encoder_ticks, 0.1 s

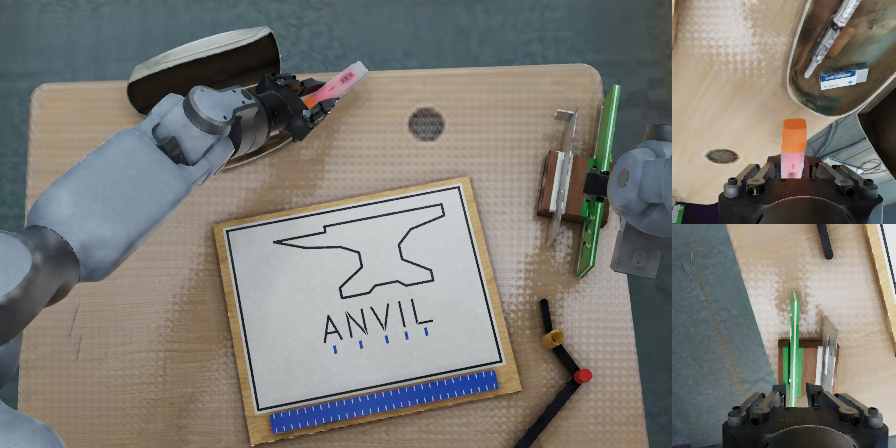R joints 50 64 -138 96 -13 -3 -17, 498 -304 112, 30 -8 -95, 25 97 0, 22. L joints -5 -65 76 -52 111 -5 -14, 669 37 57, 47 -55 -69, 80 59 8, 25. Camera 110 50 1324, 28 -1 -96, -4 -100 0
2615,2773,480,3137,1905,2019,1856,22,1993,1305,2914,1456,3314,1988,1888,25

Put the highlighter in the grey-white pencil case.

2615,2773,480,3137,1905,2019,1856,23,1985,1351,2930,1445,3339,2020,1854,13
